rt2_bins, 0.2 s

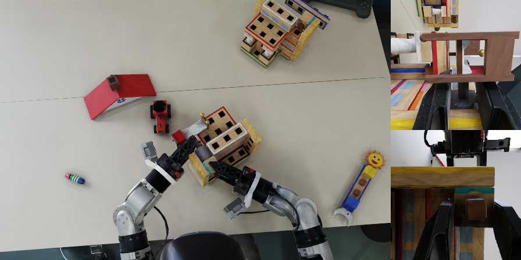R 248 -42 128, 52 86 0, 0 0 100, 34. L 308 0 127, 70 -72 4, -2 3 100, 22. Camera 69 12 950, 31 -2 -95, -8 -100 0

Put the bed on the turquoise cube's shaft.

0 128 128 128 129 128 129 120 125 132 128 128 128 128 184
